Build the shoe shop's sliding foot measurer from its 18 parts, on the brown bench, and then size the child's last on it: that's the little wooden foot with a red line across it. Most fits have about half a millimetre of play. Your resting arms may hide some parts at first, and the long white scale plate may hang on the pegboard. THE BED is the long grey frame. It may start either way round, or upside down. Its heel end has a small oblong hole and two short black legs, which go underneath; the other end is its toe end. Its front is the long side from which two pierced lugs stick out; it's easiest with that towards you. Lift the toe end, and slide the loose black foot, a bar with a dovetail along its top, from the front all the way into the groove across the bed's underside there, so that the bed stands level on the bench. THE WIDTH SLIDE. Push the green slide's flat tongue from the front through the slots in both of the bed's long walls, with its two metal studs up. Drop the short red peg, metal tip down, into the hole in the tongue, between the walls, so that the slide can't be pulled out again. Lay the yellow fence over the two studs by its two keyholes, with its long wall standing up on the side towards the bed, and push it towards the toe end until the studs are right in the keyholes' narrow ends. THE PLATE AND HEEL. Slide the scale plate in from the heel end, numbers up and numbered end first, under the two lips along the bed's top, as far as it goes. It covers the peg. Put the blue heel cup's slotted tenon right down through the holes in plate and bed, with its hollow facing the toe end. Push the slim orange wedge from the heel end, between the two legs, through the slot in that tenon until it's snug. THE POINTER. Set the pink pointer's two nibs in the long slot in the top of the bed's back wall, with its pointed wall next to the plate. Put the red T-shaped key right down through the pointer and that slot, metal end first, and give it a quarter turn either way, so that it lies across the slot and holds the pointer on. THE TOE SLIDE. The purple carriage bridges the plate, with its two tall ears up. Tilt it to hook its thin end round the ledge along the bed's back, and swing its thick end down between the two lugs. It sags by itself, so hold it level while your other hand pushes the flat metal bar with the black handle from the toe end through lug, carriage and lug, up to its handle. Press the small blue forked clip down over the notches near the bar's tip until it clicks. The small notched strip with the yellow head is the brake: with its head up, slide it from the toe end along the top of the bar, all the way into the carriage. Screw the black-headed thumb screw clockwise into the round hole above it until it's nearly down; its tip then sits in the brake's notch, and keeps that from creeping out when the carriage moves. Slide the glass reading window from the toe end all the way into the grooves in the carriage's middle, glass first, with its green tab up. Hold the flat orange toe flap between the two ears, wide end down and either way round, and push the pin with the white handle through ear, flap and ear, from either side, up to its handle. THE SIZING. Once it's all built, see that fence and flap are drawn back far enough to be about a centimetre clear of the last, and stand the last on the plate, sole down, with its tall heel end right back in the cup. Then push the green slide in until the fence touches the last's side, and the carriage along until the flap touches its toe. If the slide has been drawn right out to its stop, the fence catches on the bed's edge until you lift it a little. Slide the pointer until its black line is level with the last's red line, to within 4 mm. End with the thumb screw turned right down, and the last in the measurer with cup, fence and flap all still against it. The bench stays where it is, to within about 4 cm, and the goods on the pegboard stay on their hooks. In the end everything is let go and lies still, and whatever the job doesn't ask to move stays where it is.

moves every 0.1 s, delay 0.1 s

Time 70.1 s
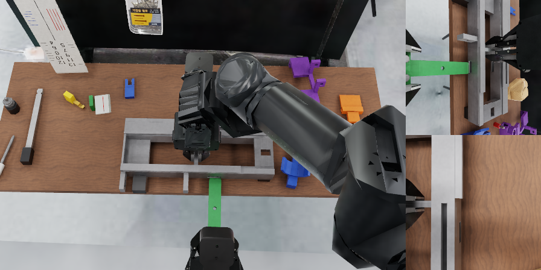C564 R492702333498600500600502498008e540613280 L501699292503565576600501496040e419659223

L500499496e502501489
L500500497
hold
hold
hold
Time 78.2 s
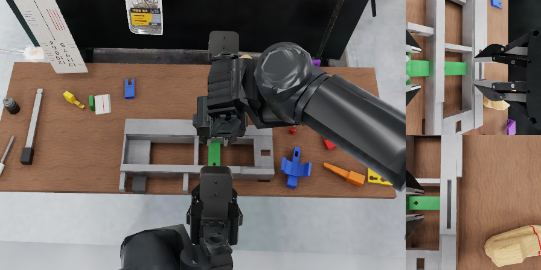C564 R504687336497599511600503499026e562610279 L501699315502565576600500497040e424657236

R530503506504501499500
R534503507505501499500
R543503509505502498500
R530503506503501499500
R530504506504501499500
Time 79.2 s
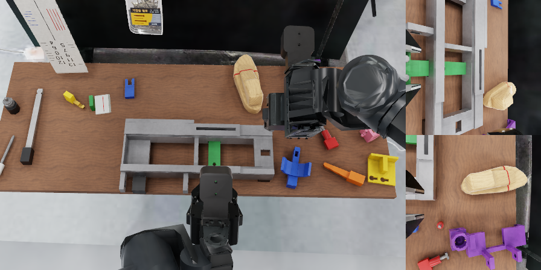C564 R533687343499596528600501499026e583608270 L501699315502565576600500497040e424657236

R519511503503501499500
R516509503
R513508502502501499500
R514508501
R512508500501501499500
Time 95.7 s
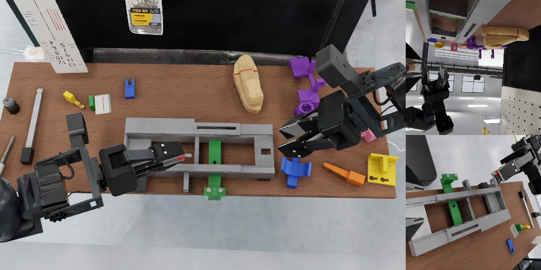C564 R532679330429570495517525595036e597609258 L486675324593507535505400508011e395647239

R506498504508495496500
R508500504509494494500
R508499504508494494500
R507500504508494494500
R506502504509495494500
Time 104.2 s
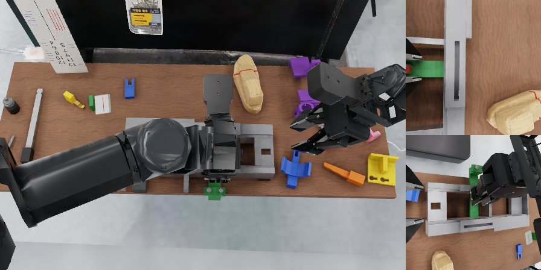C564 R538680332442581502502500600036e600606256 L502698332500594533600501498021e427628278

L490473510511500500500
L480483509515499500500
L475487510518500500500
L470492508516500501516e466498492
L470492509516500500516e468496491
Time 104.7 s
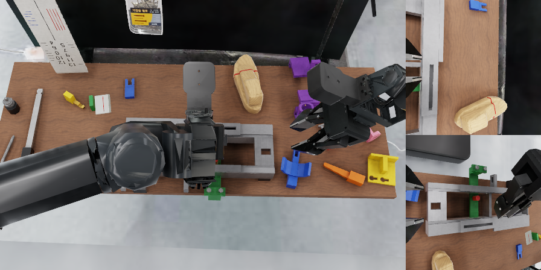C564 R538680332442581502502500600036e600606256 L493686339500583556600500499024e415627277

L479494508511501501511
L478495506509500501514
L473491510513500500512
L473495508511500500508
L474496507510500501512
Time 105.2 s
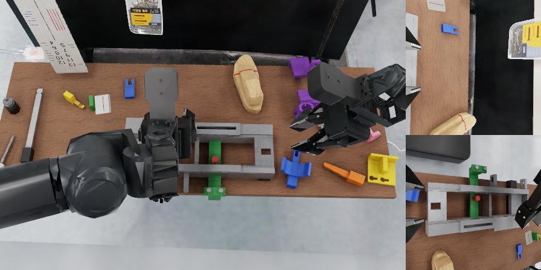C564 R538680332442581502502500600036e600606256 L480681345500567574600500499047e402626273

L471493510512500501511
L472495510511499500507
L472496509511499500512
L470494510512500501511
L470496509511499501508
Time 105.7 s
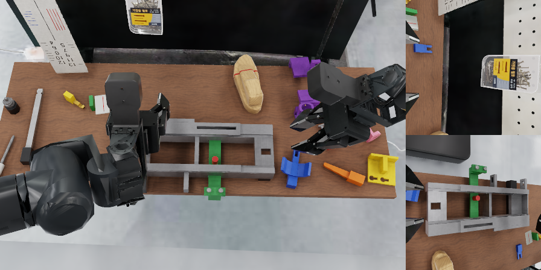C564 R538680332442581502502500600036e600606256 L466676352500548588600500500064e393625268

L470495510511499500512e487505484
L468495511512500501511e487505483
L467496511511499501507
L469496512511499500513
L468493513512499500512
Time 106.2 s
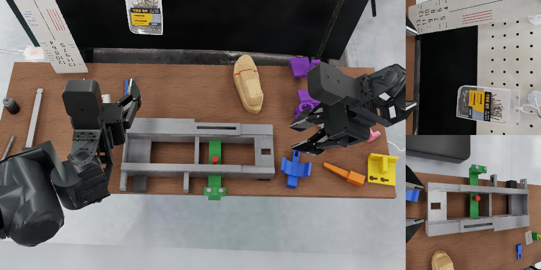C564 R538680332442581502502500600036e600606256 L452671359500527596600500500080e386626261

L469495511511498501508
L469495512512498501508
L469494514514499501506
L473496512511499501505
L475497512510499501500
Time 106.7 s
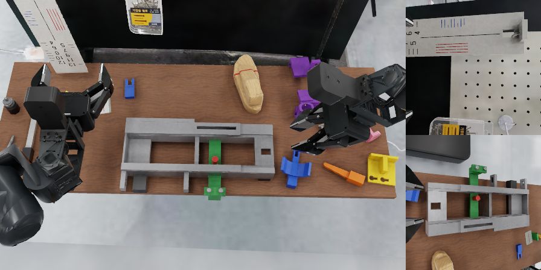C564 R538680332442581502502500600036e600606256 L437667366499503600600499501095e385628258

L476494513512499500500
L477496511511499501500e513514498
L487500506506499501500
L489500507504498500500
L492497509505500500500
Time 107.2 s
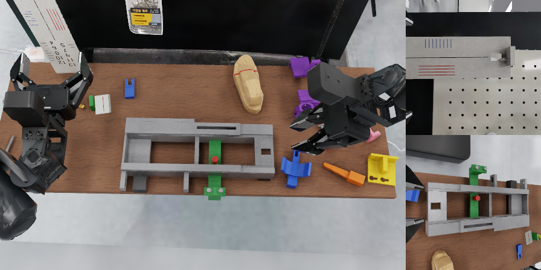C564 R538680332442581502502500600036e600606256 L428664371498486599600499502096e390633258

L491497509505500500500
L492498508504499500500
L494499506
L495499506502499500500
L495497506504500500500
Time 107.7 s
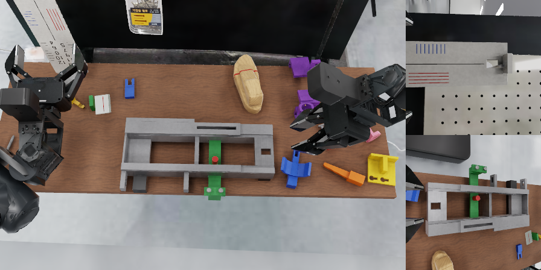C564 R538680332442581502502500600036e600606256 L425663375498480598600499502096e395635259

L495497506504500500500
L494498505
L497499503
L499498502
L500498501
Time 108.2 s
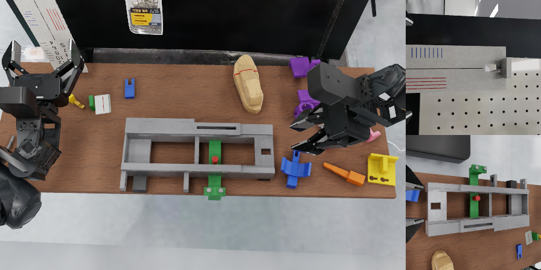C564 R538680332442581502502500600036e600606256 L424662377498476597600499502096e399637261

hold
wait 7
L499498507
L499496514
L500497510
L500498509
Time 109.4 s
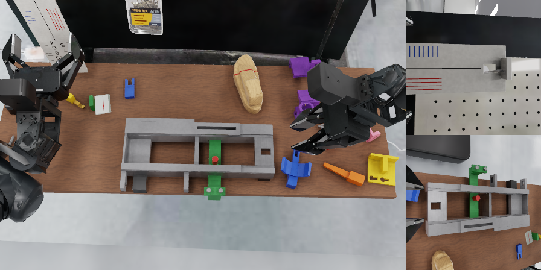C564 R538680332442581502502500600036e600606256 L424661380498475597600499502096e401637262

L499499510500500500500
L499497511
L499498506
L500498505
L500499506
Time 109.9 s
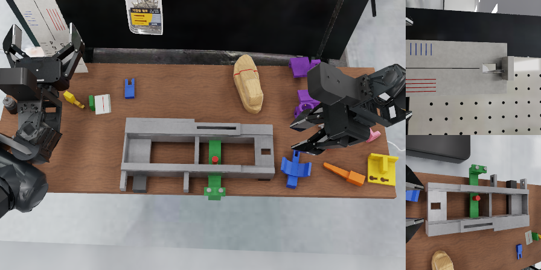C564 R538680332442581502502500600036e600606256 L424660384498475597600498502096e404637265

L500499507501500500500
L499499507
L499499506
L499499504500500500460
L500500502500500500460
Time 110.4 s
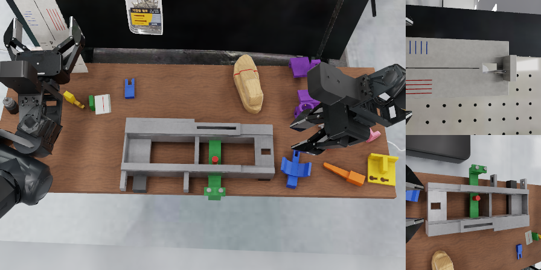C564 R538680332442581502502500600036e600606256 L424659388498474597600498502091e408637266

L500501500500500500460
L500500500500500500460
L500500500500500500460
L500500500500500500460
hold
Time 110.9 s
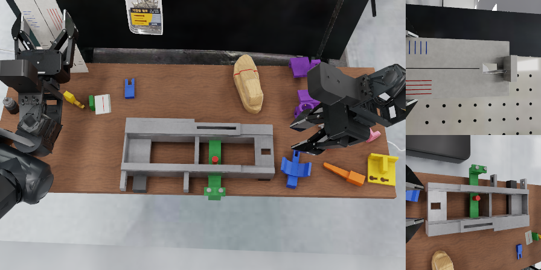C564 R538680332442581502502500600036e600606256 L424659388498474597600498502070e409637267

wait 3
L500498500
L501495500
L502493500
L503493500
L502496495
L502499490
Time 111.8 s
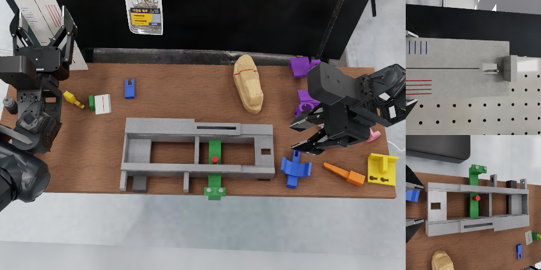C564 R538680332442581502502500600036e600606256 L424656388497474597600498502070e405635266

L502502488
L502504487
L502502485
L502502484
L502502487
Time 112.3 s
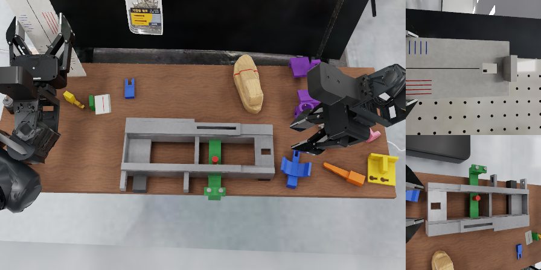C564 R538680332442581502502500600036e600606256 L424655382497474596600498502070e398634263

L502502489
L502501491
L502502491
L502502491
L501502491
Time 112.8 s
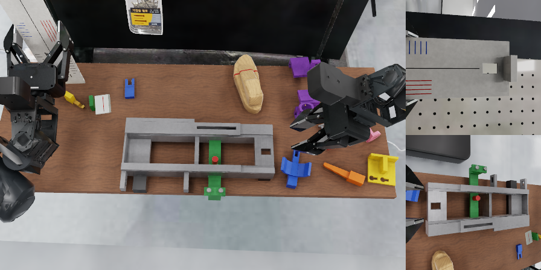C564 R538680332442581502502500600036e600606256 L424654377497474596600498502070e393633261

L501502492
L501502494
L501503496
L501503498
L501503498
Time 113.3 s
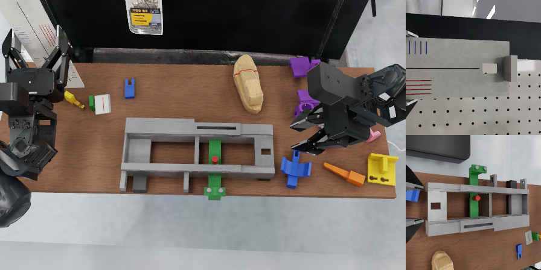C564 R538680332442581502502500600036e600606256 L424653374498474596600498502070e391632259

L501503499
L501503499
L501503499
L501503499
L501503499
L501503499
L500503499
hold
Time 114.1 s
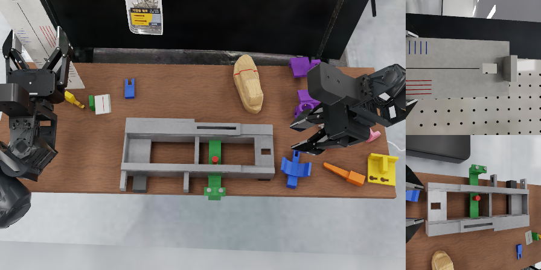C564 R538680332442581502502500600036e600606256 L425654374498474597600498502070e391632259

hold
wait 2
L509501488
L517502475499500500490
L522504469
L514503480
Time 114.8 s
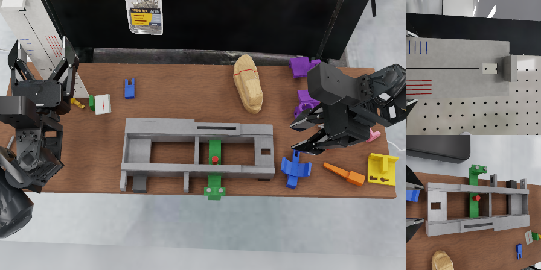C564 R538680332442581502502500600036e600606256 L429654368497475597600498502070e388632257

L515506486491503499490
L517507486483504500490
L521503485482506500490
L521501488482506500490
L520501489482506500490
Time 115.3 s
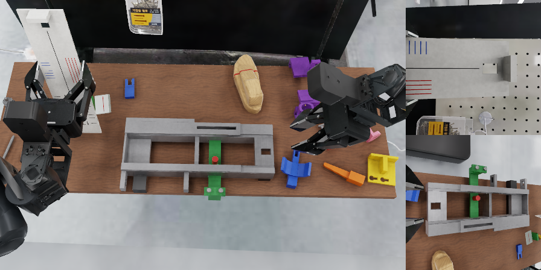C564 R538680332442581502502500600036e600606256 L437660359503499600600499497070e379626254

L520500490483506499490e488485497
L519500491483505500490e491487499
L519500492482505500490
L519499493483505500490
L518497494484505499490
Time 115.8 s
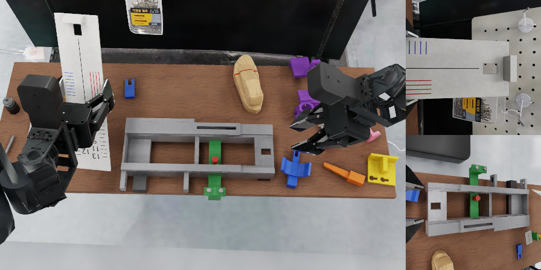C564 R538680332442581502502500600036e600606256 L446665353512535593599497488070e374618254

L518499494483505500490
L517498496483506500490
L519498497483506500490
L518499497484505500490
L518499497485506502490
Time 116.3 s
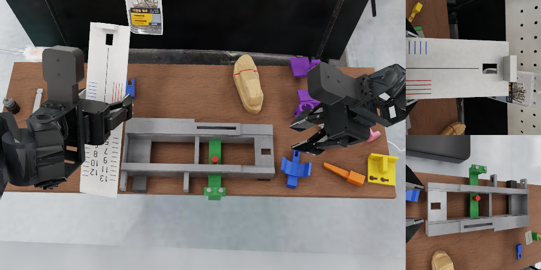C564 R538680332442581502502500600036e600606256 L456668347520565573598492480070e376612261

L517501498485508503490
R500494500501508500500 L517500499485509504490
R500488500501515501500 L517501499485510504490
R499488497501517501500 L518502498486511504490e526494526
R499493496500518501500 L517503498487512505490e529494525
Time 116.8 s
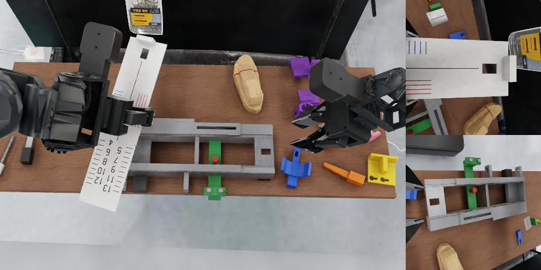C564 R538677333443581512518498598036e603604253 L465672342525585546594491466070e386608273

R498496494500518501500 L519503498487513504490
R498498494501519501500 L519503499488513503490
R497498494500518501500 L518504498489514503490
R498499493500518501500 L518505497489515503490
R498499495501518502500 L518505498491516503490
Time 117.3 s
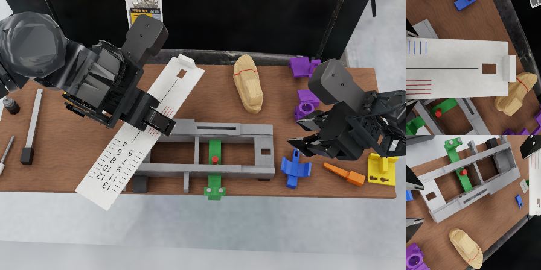C564 R537675332449580532551498586036e606604248 L475676338527595517582487445070e403604284

R498500493500518502500 L519505498492517503490
R498501493500519501495 L520506497495518502490
R497500494500518501495 L521506498498518502490
R497501494499518501495 L521508496501519501490
R497501494500518502500e497517493 L521508497504519501490
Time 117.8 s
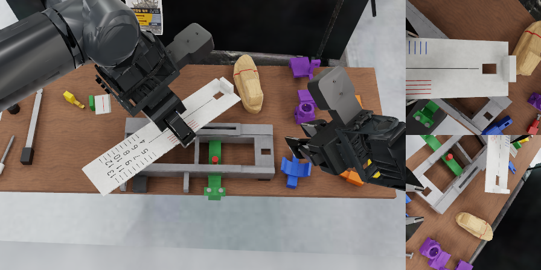C564 R537674331463578550578497562032e607608244 L486680336526597499561483423070e422599291

R495502494500518502500e496519492 L520509497506519501490
R494504492500518502500 L521508497506520500490
R494503494500518502500 L519509497505520500490
R495504494500518502500 L517509498505519501490
R495504496500518502500 L516509499505519501490
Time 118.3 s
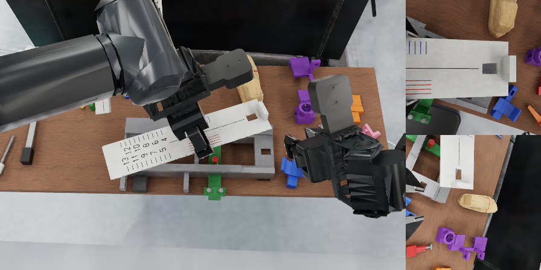C564 R537674330482577561595498530030e606615241 L496685334526597498530490405070e428597291

R494505495499517502500 L515508500505518500490
R494504496499510502500 L509505500503511500490
R494505498500505502500 L506506500502507501490
R497504501500505501500 L507506502502506501490
R497505501500505501500 L507506501502505500490
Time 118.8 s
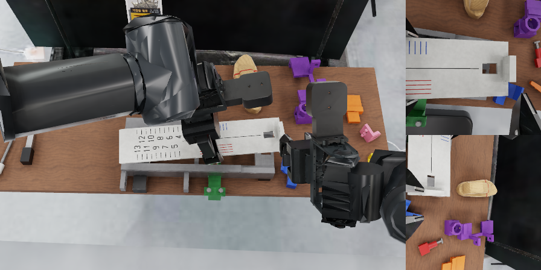C564 R536675329495576564600500509030e602620241 L502689334525597498507496400070e433596291

R498504501500505501500 L505505501501504500490e502509498
R499504500500504500500 L504506500501504500490e502510498
R498504501500504500500 L508506498500503499490
R498504501500504501500 L507505500500503499490
R498504500499503501500 L504504501501503500490
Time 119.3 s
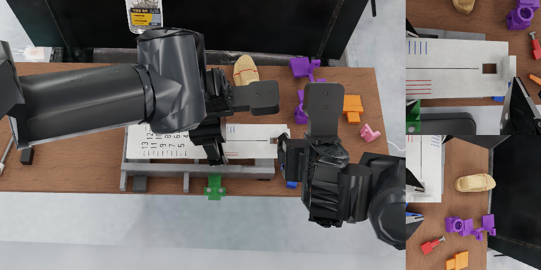C564 R536677330499576565600500501030e600623241 L505692334525597498499498400070e435599291

R499503499 L501502500
hold
hold
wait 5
R500506505
R500511508
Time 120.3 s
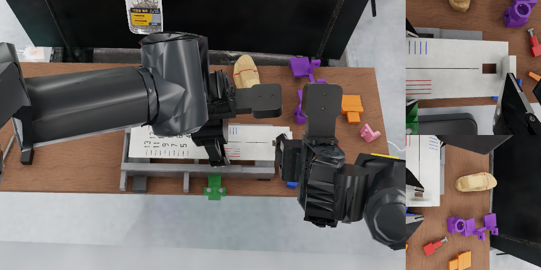C564 R536678330500576565600501498030e599624242 L506693334525597499497499400070e436600291

R499510506
R499507505
R499506506
R499506506
R499505505
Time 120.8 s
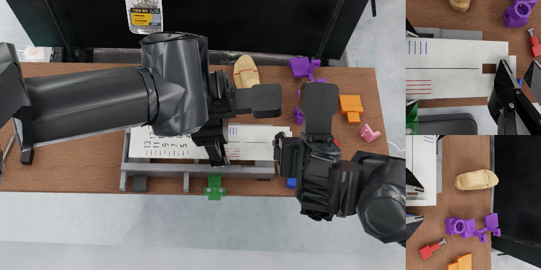C564 R536682333501577564600501498030e597626243 L506693334525597499497499400070e436600291

R499503503
R499503504
R499504505
R500503504
R499501502500500500470
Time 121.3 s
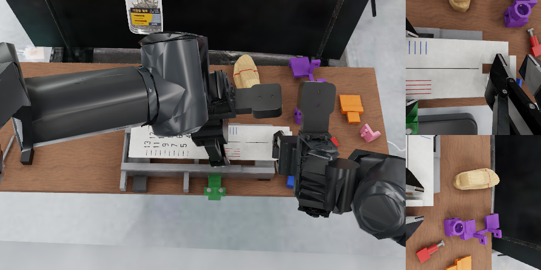C564 R536685335501577564600501498030e596627244 L506693334525597499497499400070e436600291

R499499501500500500470
R499499501500500500482
R500499501500500500493
R500499501500500500493
R500499501500500500493
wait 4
L500501500500500500519
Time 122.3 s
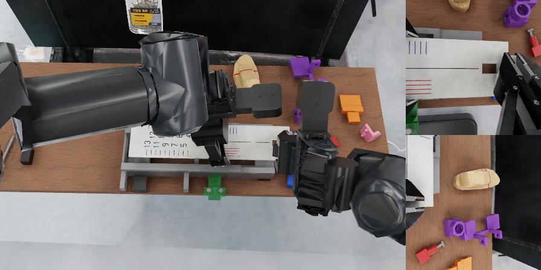C564 R536685335500577564600501498008e596627244 L506693334525597499497499400070e436599291

L500501500500500500519
L500501500500500500517
L500500500500500500505
hold
hold
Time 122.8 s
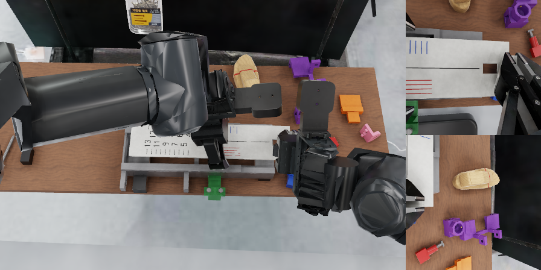C564 R536685335501577564600501498008e596627244 L506693334525597499497499400088e435599291

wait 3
L491489499
L482477499
L486479503
L484482503501500497500
L476482499500500495500
L473481502500499496500
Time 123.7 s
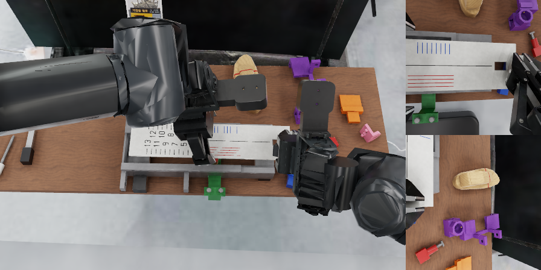C564 R536685335501577564600501498008e596627244 L498685334527596498497499400088e425595291

R513501500 L473488501500500495490e462501492
R526502501 L469496500501500493490e457506488
R536503501 L464502497500499492492
R523503500 L479502497499500496500
R523503499501501499493 L478505498499500497491
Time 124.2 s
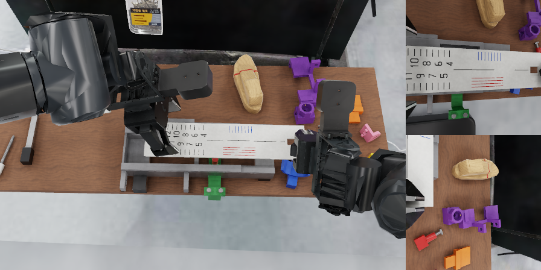C564 R544685336500577564600502498008e600623241 L482681336537593499498500400078e405594287

R528504499 L473507498500501494492
R536504499 L461511498500499494494
R524503499 L477508497499499497500
R524503500 L479510497499500497492
R528504499 L474512498500501494492
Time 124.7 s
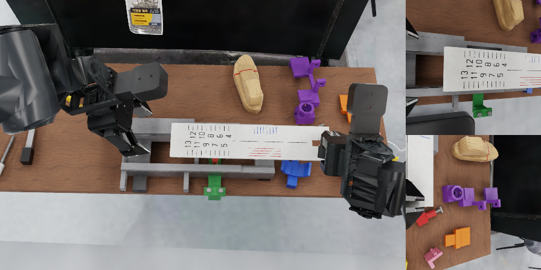C564 R555686335500576565600502499008e605619236 L470684336544590499498500400069e394596282

R537504500500501498493 L462518498499499495494
R524503500 L477513497499499497500
R524503499 L481516498499499496500e491515489
R528503499 L479522499500500494500e492519488
R538504500 L472529498499499494500
